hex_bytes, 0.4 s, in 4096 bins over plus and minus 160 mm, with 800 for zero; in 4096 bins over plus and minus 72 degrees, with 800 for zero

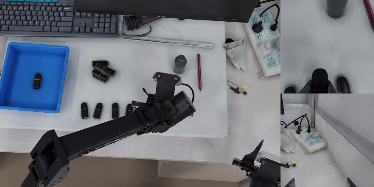R 357 999 199, 41 11 91, 91 -11 -40, 57. L 69 1046 347, 11 82 56, 98 0 -19, 20. Camera 1110, 0 94 34, 100 0 0

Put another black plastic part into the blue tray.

8008008008008008005CB8AB5577878077F87EFE88
